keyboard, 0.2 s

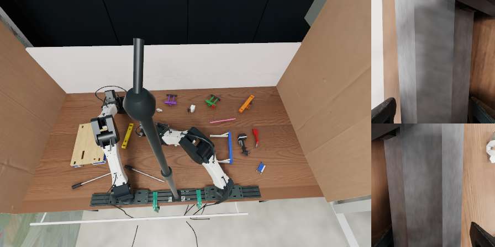R -147 975 537, -9 73 68, 21 -65 73, 66. L -407 976 743, 15 73 67, 12 65 -75, 65. Camera 1010, 0 86 52, 100 0 0

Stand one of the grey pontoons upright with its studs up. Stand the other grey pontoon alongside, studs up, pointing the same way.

R> f1 s1 l1 x42 L> d1 f1 w1 x42
